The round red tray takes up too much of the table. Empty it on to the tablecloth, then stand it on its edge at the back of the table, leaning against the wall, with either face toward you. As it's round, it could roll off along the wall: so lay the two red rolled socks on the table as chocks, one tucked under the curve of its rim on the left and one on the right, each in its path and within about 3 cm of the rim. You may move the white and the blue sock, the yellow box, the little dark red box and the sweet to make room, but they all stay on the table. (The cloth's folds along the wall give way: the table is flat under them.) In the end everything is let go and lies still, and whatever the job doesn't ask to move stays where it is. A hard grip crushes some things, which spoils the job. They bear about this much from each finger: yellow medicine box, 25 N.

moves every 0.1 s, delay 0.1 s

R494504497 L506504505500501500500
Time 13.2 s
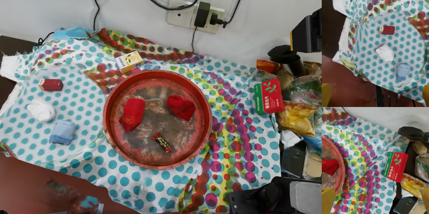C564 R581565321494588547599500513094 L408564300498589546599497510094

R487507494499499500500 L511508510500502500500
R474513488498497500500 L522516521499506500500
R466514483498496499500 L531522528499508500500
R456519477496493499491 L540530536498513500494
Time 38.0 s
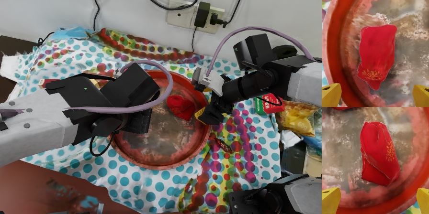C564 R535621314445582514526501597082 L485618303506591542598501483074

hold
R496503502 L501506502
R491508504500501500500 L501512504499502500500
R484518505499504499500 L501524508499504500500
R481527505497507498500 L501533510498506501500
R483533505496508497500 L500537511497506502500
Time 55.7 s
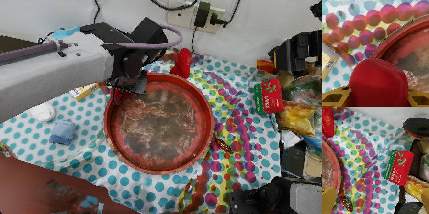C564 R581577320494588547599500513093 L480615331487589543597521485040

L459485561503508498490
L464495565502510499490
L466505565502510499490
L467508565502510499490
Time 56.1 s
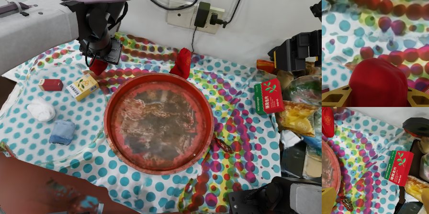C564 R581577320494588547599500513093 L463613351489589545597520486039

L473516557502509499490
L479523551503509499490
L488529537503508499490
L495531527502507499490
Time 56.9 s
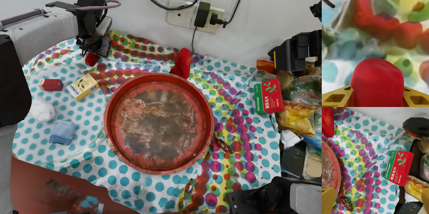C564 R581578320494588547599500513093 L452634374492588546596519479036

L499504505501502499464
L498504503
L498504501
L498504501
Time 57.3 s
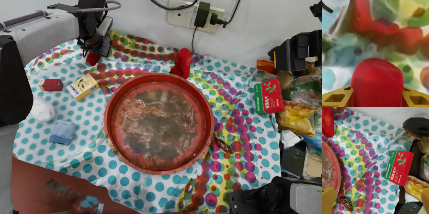C564 R581578320494588547599500513093 L452635375493587548596520479036

L498504501
L498504501
L497504501
L498504500
L499504499
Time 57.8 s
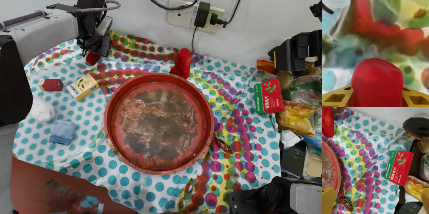C564 R581578320494588547599500513093 L451635376494587548596519478036

L499504499
L499504499
L500503499
L499503499
L499503499
L500503499
L499502499
L500502499
L500502499
L500502499
L500502499
L500502499
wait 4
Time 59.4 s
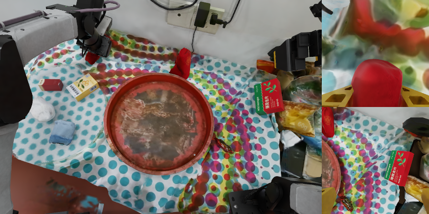C564 R581578320494588547599500513093 L451635376494587548595519477035

L500501499500500500540
L500501499500500500540
L500500499500500500535
L501492502502500499505
L503492501
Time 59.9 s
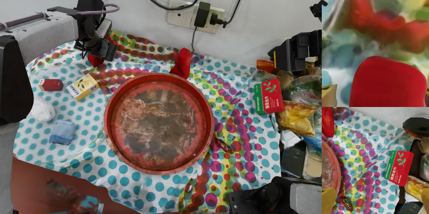C564 R581578320494588547599500513093 L450638375494588547596519477076

L503492501
L503492501
L503492501
L504485503
L505478505
L505461499
L506445496504500499500
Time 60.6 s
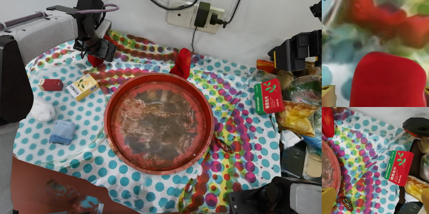C564 R581578320494588547599500513093 L450638374493590543595519477077

L516430485503505496496
L527415475502510493500
L541415466499519488487
L548426458495525485489
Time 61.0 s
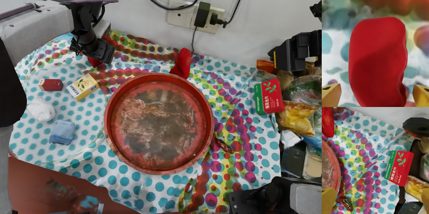C564 R581578320494588547599500513093 L451632365493594534595516474074

L550444455490529485485
L551454456488531485490
L554457459490530486487
L557463460492529486492
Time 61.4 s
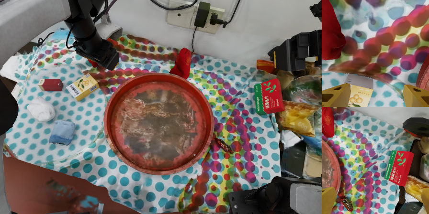C564 R581578320494588547599500513093 L464619345511599510586495448052

L547486469496521489495
L536505479500514491500
L519511488501507495500
L509502494502504496500
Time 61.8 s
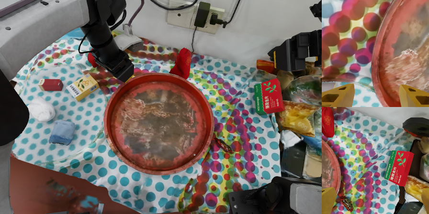C564 R581578320494588547599500513093 L477619335520598498573484434045

L507487503506503496500
L507481503506502496500
L506479503506502496500
L506478503506502496500
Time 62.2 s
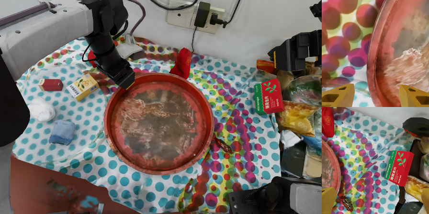C564 R581578320494588547599500513093 L477625333520598495573482434045

L506477503506502496500
L507476504506502496500
L506477504506502496500
L506482504505502497500
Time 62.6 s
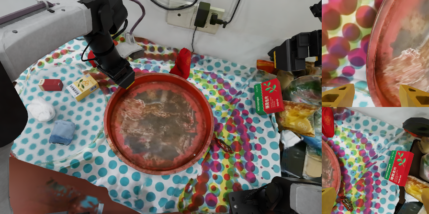C564 R581578320494588547599500513093 L478623333521598496572482433045

L504489503503501498500
L503495503
L501498503
L501498503
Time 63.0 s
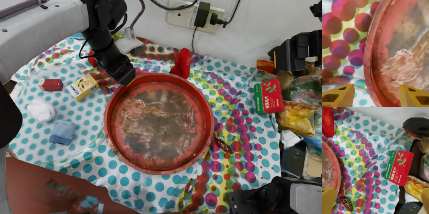C564 R581578320494588547599500513093 L479620333523597499571482432045

hold
hold
L499503499
L499503499
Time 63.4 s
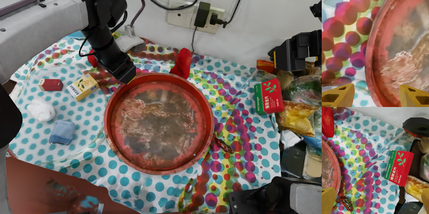C564 R581578320494588547599500513093 L479619334524597500571483431045

L499503499
L499503499
L499503499
L499503499
L499503499
L499503499
L499503499
L499503499
L500503499
L498511499
L497519500
L496533499
L495543497
L496545495
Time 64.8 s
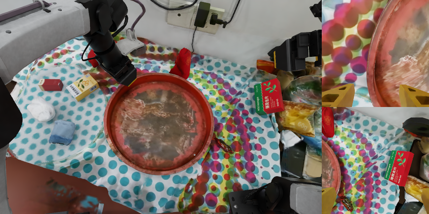C564 R581578320494588547599500513093 L480624335524597502571484431045

L497543494497501501500
L498536494496501502500
L497531493496500502500
L497523495497500501500
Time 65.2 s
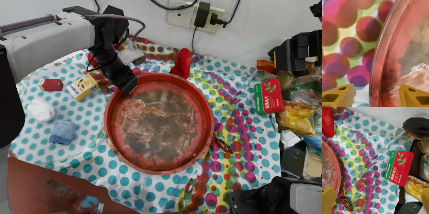C564 R581578320494588547599500513093 L479633335525597502570484431045

L497517495497500501500
L497515495497500501500
L497514495497500501500
L497514495497500501500
L497514495497500501500
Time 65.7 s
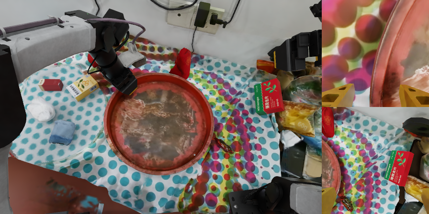C564 R581578320494588547599500513093 L479635335524597502570484431045

L498512496497500501500
L499508498
L500503499
hold
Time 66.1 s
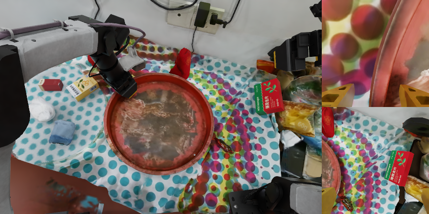C564 R581578320494588547599500513093 L479638334523597499571483431045

hold
hold
L500499500500500500460
L500499501500500500460
L500499501501500500478
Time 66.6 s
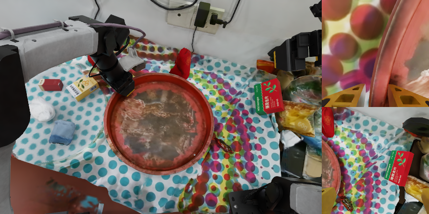C564 R581578320494588547599500513093 L479638334524597499571482431016

L499499501501501501491
L499500501501500501491
L499499501501500501491
L498494501503500501491
L498489501505500502491
L498478500509500502491
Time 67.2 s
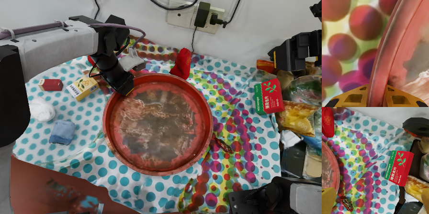C564 R581578320494588547599500513093 L479638334524597499571482432010

L499468500512500503491
L500451499517501504491
L502436500522501504491
L503421499526501504491
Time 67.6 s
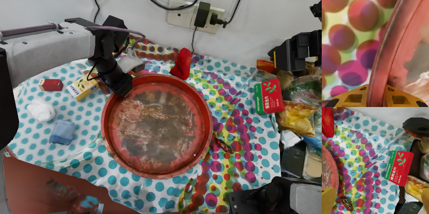C564 R581578320494588547599500513093 L478635331521598505571488431010

L503414498528500504491
L503412494528499503491
L504411491527499501491
L504409491527499500491
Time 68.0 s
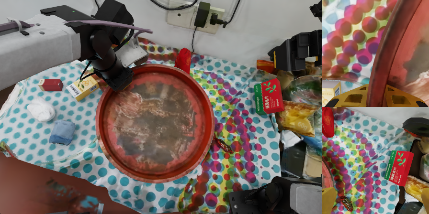C564 R581578320494588547599500513093 L479615329514595528568512428010

L505408491527499498491
L505407494527500497491
L505405497527501497491
L504402507529502496491
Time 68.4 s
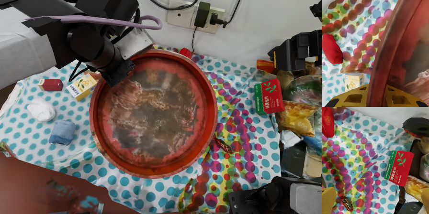C564 R581578320494588547599500513093 L480596326509587549564532430010

L504396517532504495491
L501396528534506493491
L499398533534508492491
L494409540532510492491
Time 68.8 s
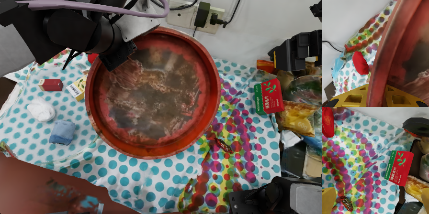C564 R581578320494588547599500513093 L483579332512573567557550435010

L487418547531511492491
L484428553528512492491
L486440554525514493491
L491459555520516493491
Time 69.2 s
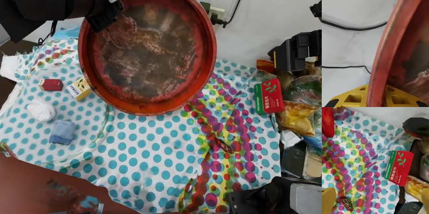C564 R581578320494588547599500513093 L477564350520552583553566446010

L495472555516517493491
L497479549513516493491
L500476544513515492491
L502469537513513491491
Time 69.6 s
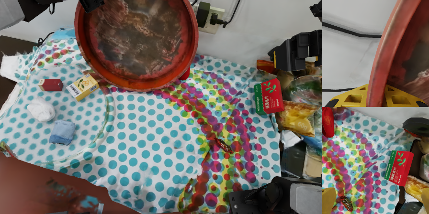C564 R581578320494588547599500513093 L472570370530545584546570446010

L504463532512512490491
L504462526511509491491
L502467523510507492491
L501468517509505493491
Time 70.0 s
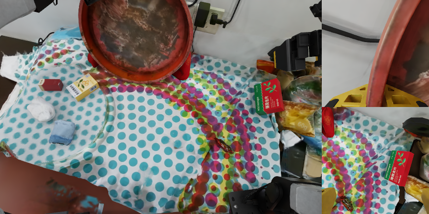C564 R581578320494588547599500513093 L471573381539541582543571444010

L500469513508504494491
L499469509507502495491
L499468506507501496491
L499468504507501496491
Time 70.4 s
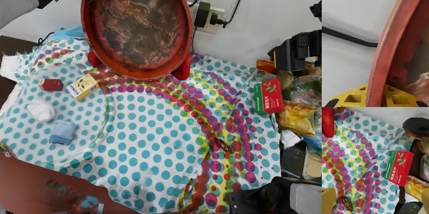C564 R581578320494588547599500513093 L472573385543539581543571444010

L498468503507500496491
L498469503507500496491
L498469503507500496491
L498470502506500496491
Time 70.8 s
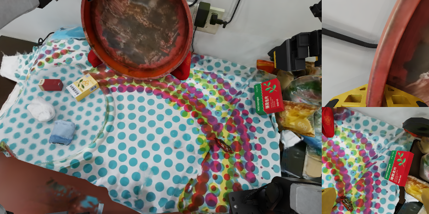C564 R581578320494588547599500513093 L472573385543539581542571444010

L499473501505500495491
L501478499504500495491
L503486497501501496491
L503492496
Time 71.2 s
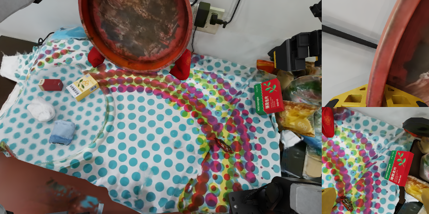C564 R581578320494588547599500513093 L471568387543534584544573448010

L502492497
L501494497
L500495498
L500496498
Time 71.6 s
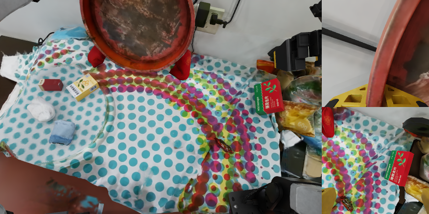C564 R581578321494588547599500513093 L471567386545533583545572447010

L500495498
L500495498
L500495498
L500494499
L500495499
L500495499
L500495499
L500496499
L500496499
L500496499
L499500501502498500491
L497505503502497500491
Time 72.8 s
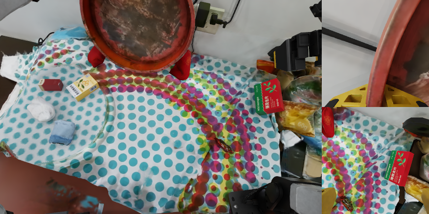C564 R581578321494588547599500513093 L471567386545534583545572447010

L495512505502494500491
L494524505499492500491
L494533504496493500491
L494537504495494501491
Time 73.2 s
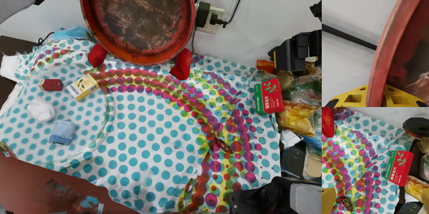C564 R581578321494588547599500513093 L470565388542527586548574453010

L497533505496496501491
L499529507496497501491
L500528508495497501491
L501529509495497501491
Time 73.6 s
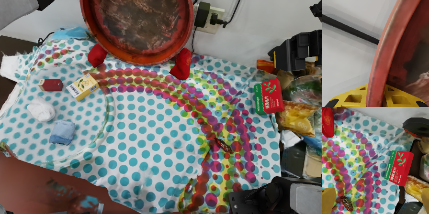C564 R581578321494588547599500513093 L469567389540527588549575455010

L501529509495497501491
L501529509495498501491
L501528509495498501491
L502528509495498501491
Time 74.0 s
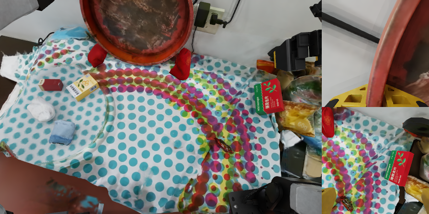C564 R581578321494588547599500513093 L469567389540527588549574455010

L502529509495498501491
L501530508495498501491
L501530507495499502491
L502524505496499501491
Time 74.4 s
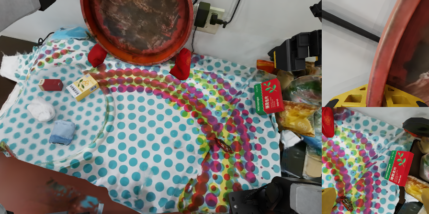C564 R581578321494588547599500513093 L469569390539528588550574455010

L502514502
L501509501
L501509501
L502509501
L502509501
L501509501
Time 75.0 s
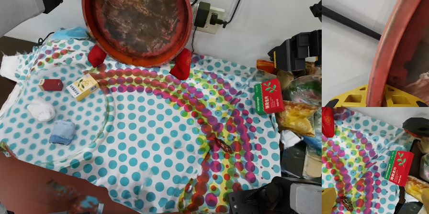C564 R581578321494588547599500513093 L469572391539529588550573454010

L500508501
L500508500
L500508500
L500508500498500501521
L500508500498500501521
L500508500498500502515
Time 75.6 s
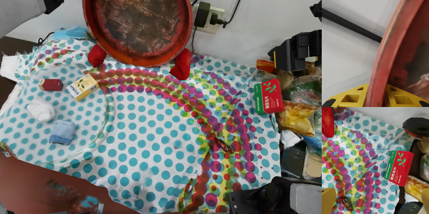C564 R581578321494588547599500513093 L470571391539528588551573454014

L497508501498500503500
L495508501499500503500
L496506501499500503500
L497505497500500503535
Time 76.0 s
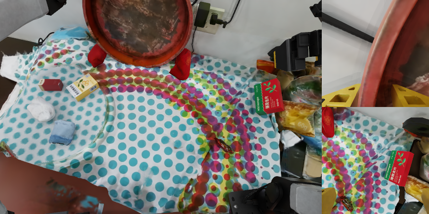C564 R581578321494588547599500513093 L471573391539529587551572453029

L499506493500500502535
L498504490500500501516
L495500486
L493487481
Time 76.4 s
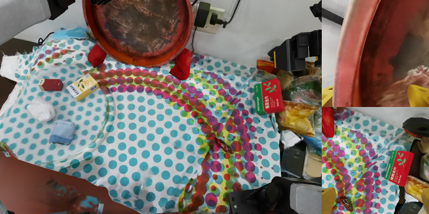C564 R581578321494588547599500513093 L470578390538532587550572451063

L491475476503500500500
L489468470504501500500
L488466467504501499500
L486466462504502499500
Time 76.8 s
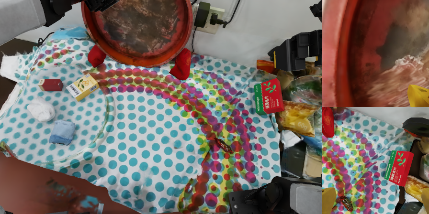C564 R581578321494588547599500513093 L468578385537534586550571451063

L484466459505502499500
L477466456505502499500
L473468455504502499500
L464471456504502499500
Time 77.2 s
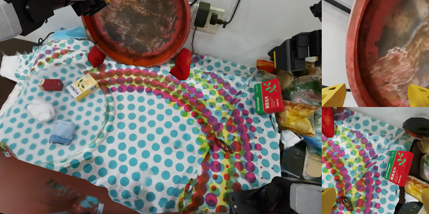C564 R581578321494588547599500513093 L463573374537534587550572451063

L458474457504502499500
L458480463503503499500
L462484468503504499500
L474489475502505500500
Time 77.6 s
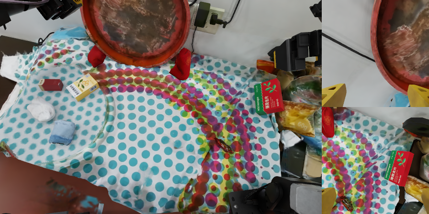C564 R581578321494588547599500513093 L449568364535532588551572454063

L483492479502505500500
L494492483502505500500
L499492486502504499500
L501490487502503499500
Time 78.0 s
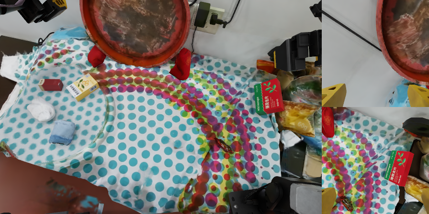C564 R581578321494588547599500513093 L443568361536532588551572453063

L500490488502503499500
L500489488502502500500
L499489488502502500500
L499490491
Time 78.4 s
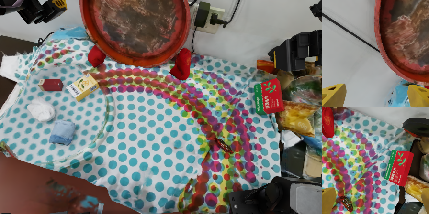C564 R581578321494588547599500513093 L443567359538532587550572452063

L499495495
L500501498
L500504500
L500502500
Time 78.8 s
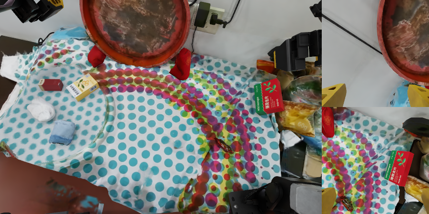C564 R581578321494588547599500513093 L443565358539530587549573453063

hold
hold
hold
hold
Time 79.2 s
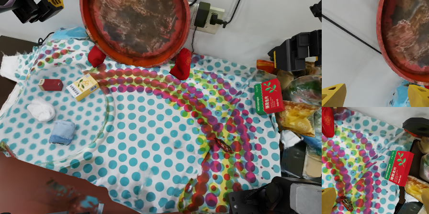C564 R581578321494588547599500513093 L443565358539530587549573453063

hold
hold
hold
hold
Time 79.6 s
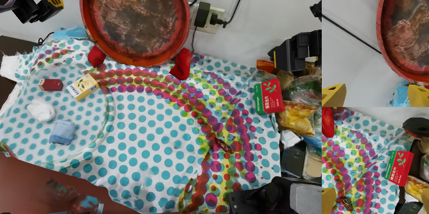C564 R581578321494588547599500513093 L443565358539530587549573453063

hold
hold
hold
hold
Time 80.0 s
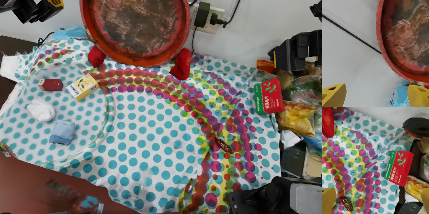C564 R581578321494588547599500513093 L443565358539530587549573453063

done
